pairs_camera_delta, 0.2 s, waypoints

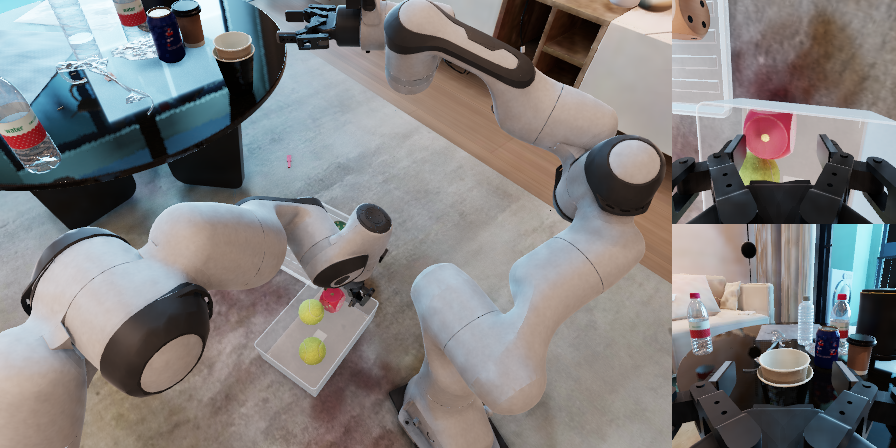R -103 -398 866, -99 -5 11, 12 -76 65, 85. L 9 168 1038, -18 55 82, 83 54 -17, 63. Camera 973, 0 -65 -76

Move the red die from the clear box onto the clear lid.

R: grip=+1 | L: position x=-8 y=-3 z=+3 rotation rx=-0.4 ry=+0.2 rz=-0.1 grip=+1
